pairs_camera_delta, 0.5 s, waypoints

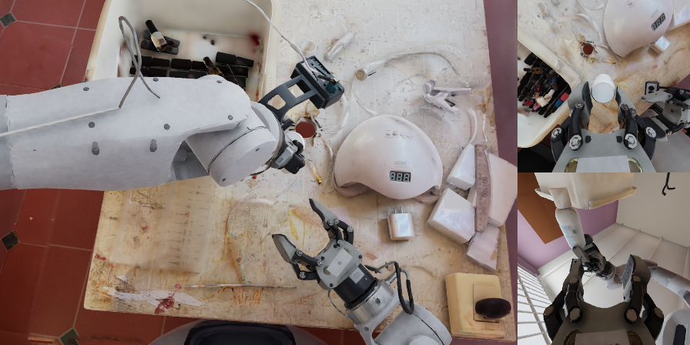R 54 70 701, -67 -73 14, -74 64 -22, 72. L 49 -42 714, 37 1 93, 62 75 -25, 43. Camera 853, 0 -32 -95

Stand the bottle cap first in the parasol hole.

R: position x=+1 y=+0 z=+0 rotation rx=-0.3 ry=+0.0 rz=+0.4 | L: position x=+36 y=-70 z=+78 rotation rx=-0.1 ry=+0.0 rz=+0.0 grip=-43
